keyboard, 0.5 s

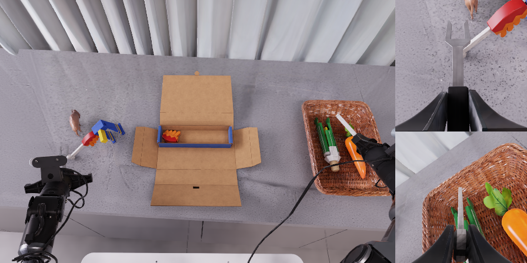R 472 703 374, -5 46 89, 81 54 -24, 11. L -381 749 281, -28 72 63, 96 17 24, 18. Camera 854, 0 87 49, 100 0 0

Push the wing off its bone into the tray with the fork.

R> a2 f41 x11 L> a46 f33 s14 k1 q15 l9 x18
